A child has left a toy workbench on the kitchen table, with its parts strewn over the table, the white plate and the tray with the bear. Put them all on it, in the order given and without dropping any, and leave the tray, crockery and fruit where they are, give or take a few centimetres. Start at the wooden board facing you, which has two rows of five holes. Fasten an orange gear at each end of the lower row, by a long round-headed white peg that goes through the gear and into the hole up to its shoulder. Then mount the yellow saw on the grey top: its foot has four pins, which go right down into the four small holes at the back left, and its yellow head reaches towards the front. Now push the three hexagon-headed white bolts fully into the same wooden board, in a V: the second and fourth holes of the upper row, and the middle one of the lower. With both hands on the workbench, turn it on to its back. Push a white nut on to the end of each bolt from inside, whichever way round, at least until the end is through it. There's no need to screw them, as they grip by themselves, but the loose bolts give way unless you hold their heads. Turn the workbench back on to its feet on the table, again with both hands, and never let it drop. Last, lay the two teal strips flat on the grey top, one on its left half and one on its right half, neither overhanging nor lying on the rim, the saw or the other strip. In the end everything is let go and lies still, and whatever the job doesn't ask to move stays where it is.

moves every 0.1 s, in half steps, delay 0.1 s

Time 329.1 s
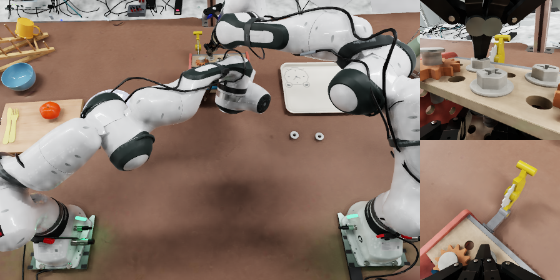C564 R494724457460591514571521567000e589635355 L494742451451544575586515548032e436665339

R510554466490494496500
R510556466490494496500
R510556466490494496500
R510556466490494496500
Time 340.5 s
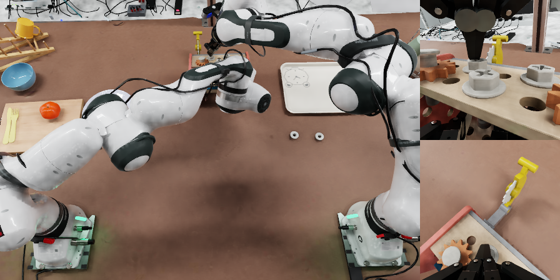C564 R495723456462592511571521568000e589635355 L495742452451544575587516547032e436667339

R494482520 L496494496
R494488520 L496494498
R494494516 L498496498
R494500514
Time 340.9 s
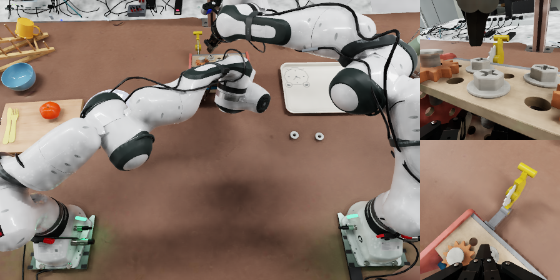C564 R495720457462592510570521568000e589635355 L494742451451544575587516547032e436665339

R494504514
R494506512
R494506514
R492502514
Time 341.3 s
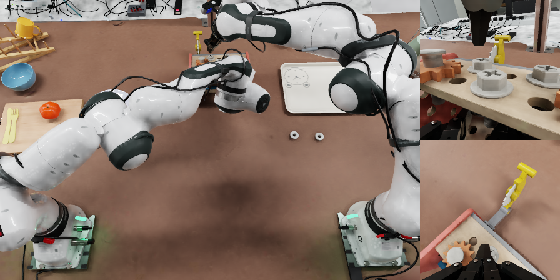C564 R495720457463592510570521568000e589635356 L494742451451544575587516547032e436664339

R490496514
R490490510
R492488506
R494490500
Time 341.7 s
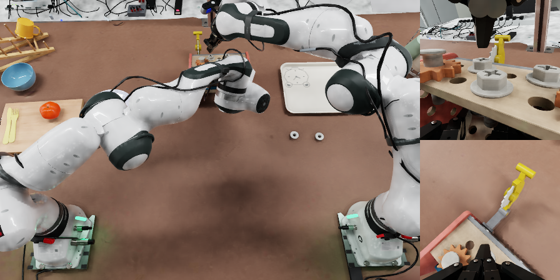C564 R494721458462592509570522568000e589638357 L494742451451544575587516547032e436664339

R498494498
R500498496
R502502496
R502502496
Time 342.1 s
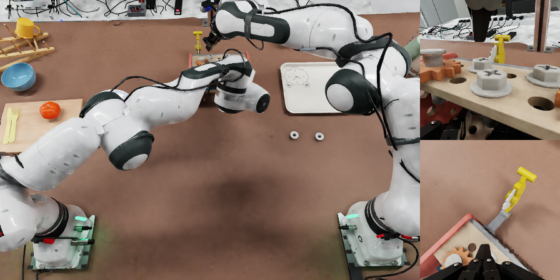C564 R493720459462592509570522568000e589638357 L494742451451544575587516547032e436664339

R504502496
R504502496
R504502496
R502502496
R502502496
R502500498
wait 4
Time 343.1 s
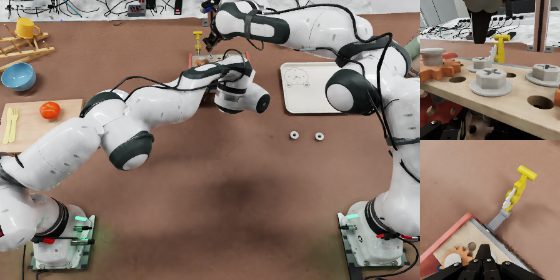C564 R494720459462592509570522568000e589638357 L494742451451544575587516547032e436664339

hold
hold
hold
hold
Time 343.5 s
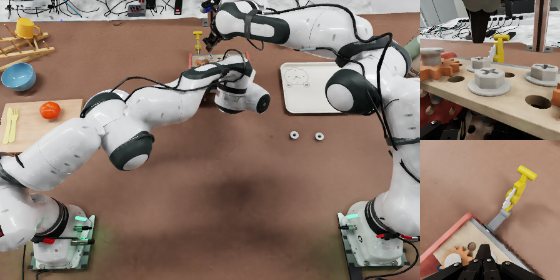C564 R494720459462592509570522568000e589638357 L494742451451544575587515547032e436665339

hold
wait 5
R500510498
R500520494
R500526490
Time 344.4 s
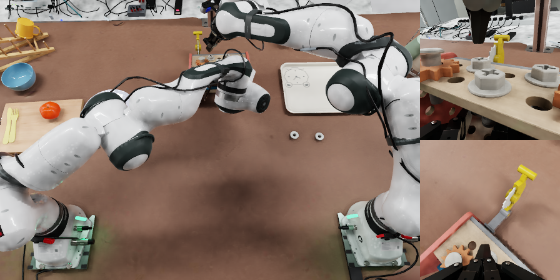C564 R494720458462592509570522568000e589638357 L494742451451544575587515547032e436665339

R498528490
R500526488
R500524488
R502524486
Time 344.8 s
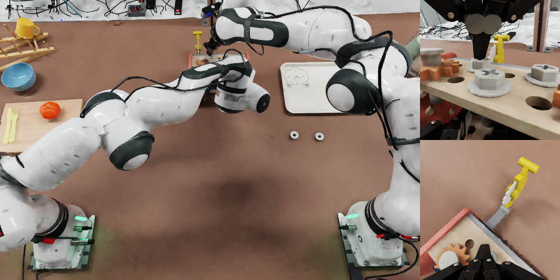C564 R494724457462592509570522568000e589638357 L494742451451544575587515547032e436665339

R504528482
R504534480
R504534478
R506540476
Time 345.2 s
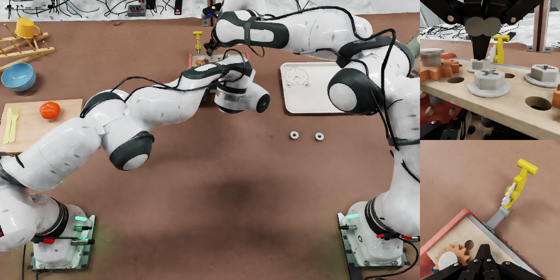C564 R494724457461591512571521567000e589636356 L494742451451544575587515547032e436665339

R506544474494496498500
R508550470494496498500
R508554468494496498500
R510556468492496498500
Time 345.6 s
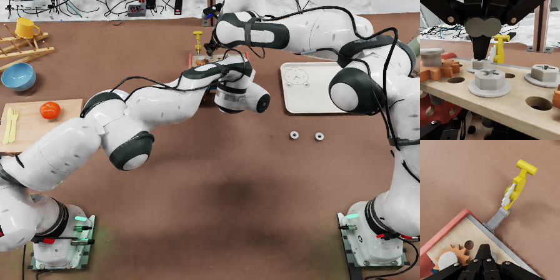C564 R494724457461591513571521567000e590635356 L494742451451544575587516547032e436665339

R510556468492494496500
R510556468492494496500
R510556468490494496500
R510556468490494496500
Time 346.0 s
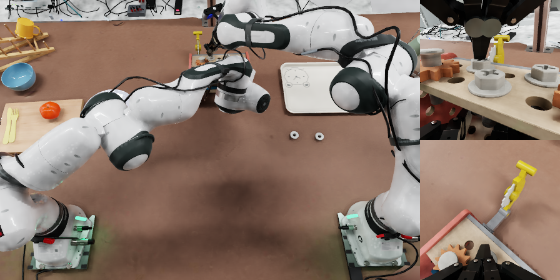C564 R494724457460591514571521567000e590635356 L494742451451544575587516547032e436665339

R510556468490494496500
R508556468490494496500
R508556468490494496500
R508556468490494496500
R508556468490494496500 L500496500
R508556468490494496500 L500490500502500500490
R508556468490494496500 L500490500
R508556468490494496500 L500492500
R508556468490494496500 L500492500
R508556468490494496500 L500494498
R508556468490494496500 L500494498
R510556468490494496500 L500494498
R508556468490494496500 L500494498
R508556468490494496500 L500494498
R508556468490494496500 L500494498
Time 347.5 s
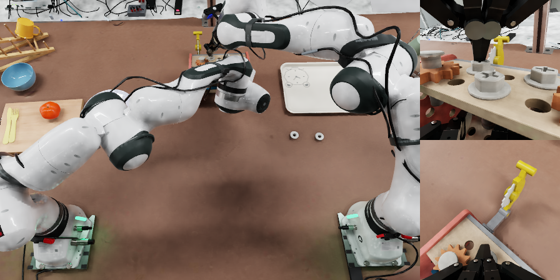C564 R494724457460591514571521567000e590635356 L494741451451544575587516547032e436665339

R508556468490494496500
R510556468490494496500
R508556468490494496500
R508556468490494496500
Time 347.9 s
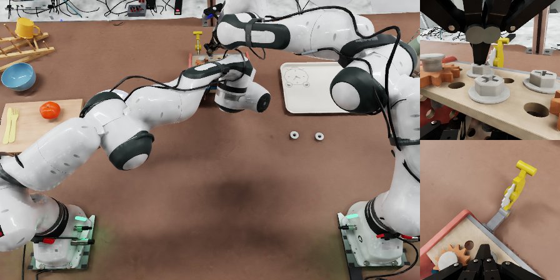C564 R494724457460591514571521567000e590635356 L494741451451544576587515547032e436664339

R508556468490494494500
R508546472490494494500 L498508496
R506536476490494494500 L498514496500498500490
R506528480490494494500 L498514498
R504518484490494494500 L498514498
R504510488490494494500 L500514500
R502500494492494496500 L500514500
R500494500494496496500 L500514500
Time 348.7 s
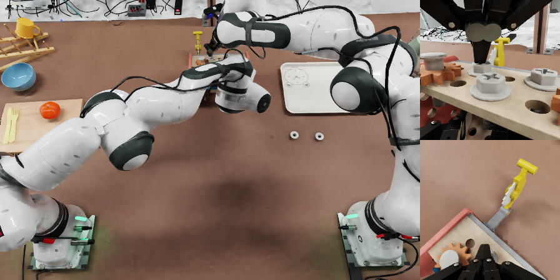C564 R494724456461591512571522567000e590635356 L494741451451543575587516548032e436664339

R498490506496496498500 L500512500
R496486512 L500512500
R496482516 L502508500
R496480518 L502504502
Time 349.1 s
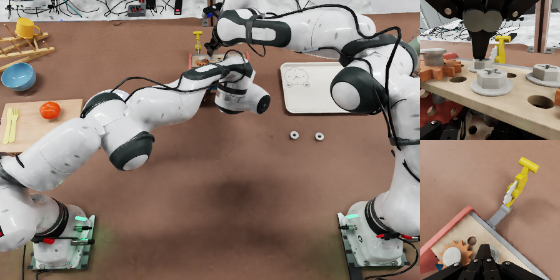C564 R494723456461592510570522568000e590635356 L494742450450543575586516548032e436665339

R494482518 L504500502
R494486516 L504498502
R494492514 L504498502
R494498512
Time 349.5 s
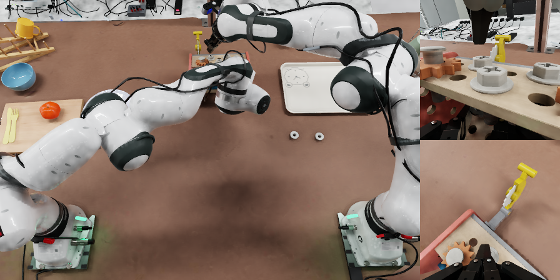C564 R495720457461592510570522568000e590635356 L494742450450543575586515548032e436665339

R494502512
R494504510
R494502514
R494500514
